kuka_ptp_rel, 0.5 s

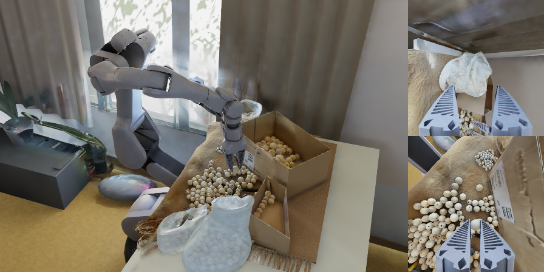R joints 30 -27 -133 -97 32 -11 50, 518 -63 80, 5 12 -99, 76 64 12, 27. L joints 154 -17 -14 -164 -97 20 25, 359 268 174, 93 1 -37, 37 -2 93, 119. Camera 880 -1466 1232, -28 78 -56, 94 34 0

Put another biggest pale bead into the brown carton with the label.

R: PTP_REL {A1 6.07, A2 -4.45, A3 4.60, A4 4.37, A5 5.41, A6 0.42, A7 4.39}
R: GRIP(23.4)
